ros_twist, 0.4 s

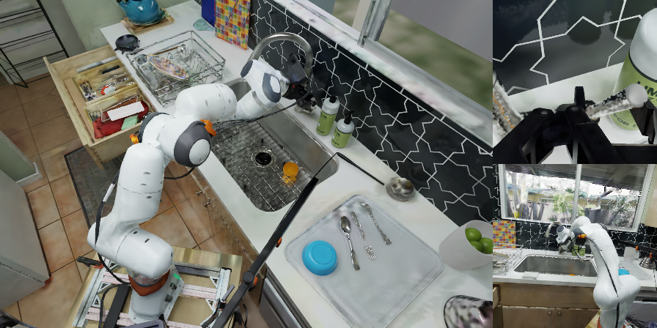R 724 -487 385, 30 -76 -58, -93 -37 -1, 44. Camera -243 -364 1238, 58 9 -81, 16 -99 0

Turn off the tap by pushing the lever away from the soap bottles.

twist: {linear: {x: 0.035, y: 0.023, z: 0.000}, angular: {x: 0.00, y: 0.00, z: 0.00}}
gripper: {position: 0.044}
